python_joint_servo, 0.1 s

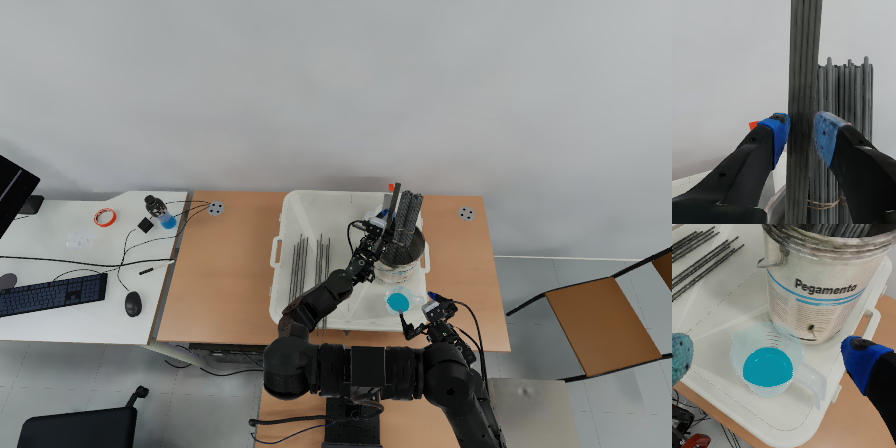R joints -44 30 12 115 16 25 -1, 222 -160 193, 80 45 -40, 52 -85 7, 93. L joints -41 -2 56 64 -37 20 -9, 461 -83 301, 90 -44 7, -44 -89 5, 17. Camera -81 45 1240, 47 3 -88, 4 -100 -1
right.servo_j([-0.769, 0.525, 0.209, 2.012, 0.283, 0.430, -0.013])
right.gripper.move(0.093)
left.servo_j([-0.712, -0.036, 0.980, 1.110, -0.651, 0.350, -0.163])
left.gripper.move(0.017)

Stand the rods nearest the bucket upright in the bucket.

left.servo_j([-0.689, -0.028, 0.990, 1.051, -0.656, 0.327, -0.235])
left.gripper.move(0.012)
